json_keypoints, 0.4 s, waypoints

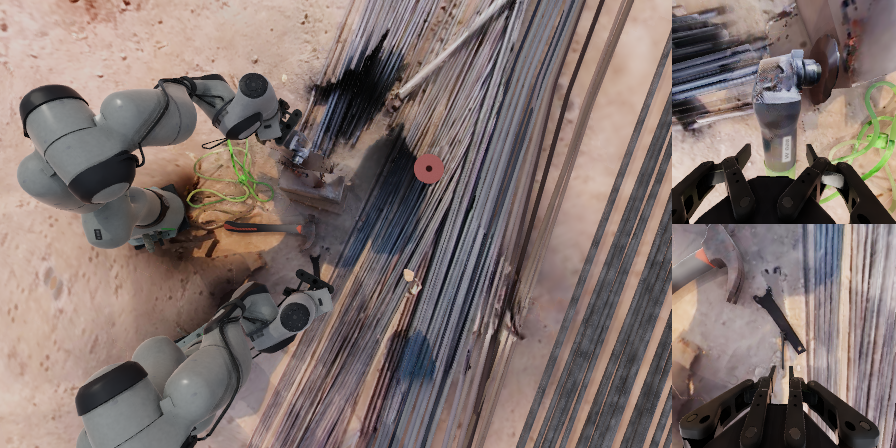R 335 -208 44, 1 0 -100, 61 -79 0, 23. L 468 345 54, 0 1 -100, -84 -55 0, 88. Camera 480 -109 1305, 3 6 -100, 92 -40 1
{"right": {"points": [333.7, -208.4, 164.2, 321.9, -191.2, 44.1, 348.0, -224.8, 44.3]}, "left": {"points": [468.3, 344.4, 174.4, 423.2, 316.0, 54.1, 513.5, 374.9, 54.7]}}

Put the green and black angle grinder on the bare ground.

{"right": {"points": [343.8, -202.1, 148.7, 330.7, -185.7, 28.7, 356.9, -218.8, 28.7]}, "left": {"points": [468.2, 345.6, 161.7, 423.1, 316.9, 41.4, 513.4, 375.8, 41.9]}}
